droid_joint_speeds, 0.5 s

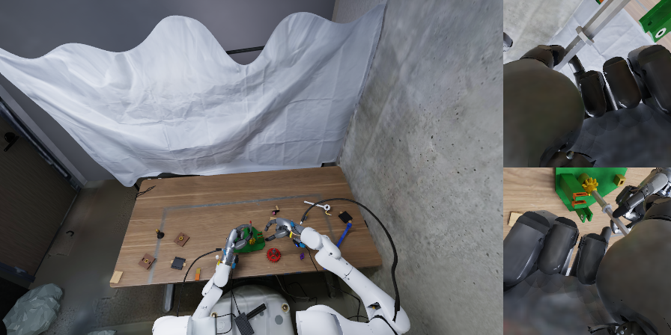R joints -70 -66 9 -140 21 -36 26, 420 -116 227, -24 60 -76, -93 9 36, 51, tips -75 -136 221, -75 -199 222, -31 -144 124, -10 -148 121, 4 -150 111. L joints 65 9 24 -86 18 -29 15, 483 -37 164, 30 -95 -1, 95 30 -5, 7, tips -44 152 220, -44 167 221, -23 143 133, -4 147 129, 11 154 117. Camera -90 -40 1311, 67 -1 -75, -6 -100 -3

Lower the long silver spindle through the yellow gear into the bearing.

[0.00, 0.00, 0.00, 0.00, 0.00, 0.00, 0.00, 0.47, 0.000, 0.000, 0.000, 0.000, 0.000, 0.000, 0.000, 0.000, 0.000, 0.000, 0.000, 0.000, 0.000, 0.000, 0.000, 0.00, 0.00, 0.00, 0.00, 0.00, 0.00, 0.00, 0.79, -0.007, -0.011, 0.006, -0.004, 0.011, 0.006, 0.000, 0.000, 0.000, 0.000, 0.000, 0.000, 0.000, 0.000, 0.000]
